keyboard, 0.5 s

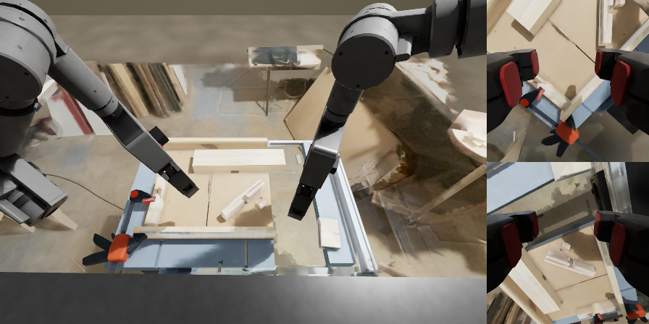R 167 583 340, -2 100 1, -40 0 -91, 106. L -187 551 385, 19 97 17, 63 1 -78, 106. Base. Camera 740, 0 78 62, 100 0 0

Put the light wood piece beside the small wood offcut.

R> d7 r1 q1 B 0 0 -0.2
